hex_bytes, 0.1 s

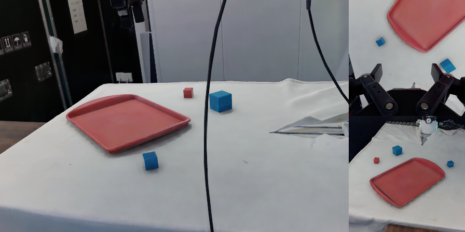R -99 87 780, 9 100 -2, 20 1 98, 88. Camera 382, -4 38 93, 100 10 0

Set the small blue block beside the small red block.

80676890C7F38257801C2
